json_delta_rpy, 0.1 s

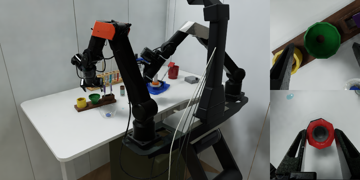R 287 119 93, 35 45 -82, 79 -61 0, 37. L 400 331 91, 47 -32 -82, -58 -82 -1, 77. Camera -496 756 501, 73 -57 -39, -61 -79 0

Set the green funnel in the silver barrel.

{"right": {"grip": 0.40}, "left": {"position": {"x": 1.4, "y": -1.6, "z": -3.6}, "grip": 0.82}}
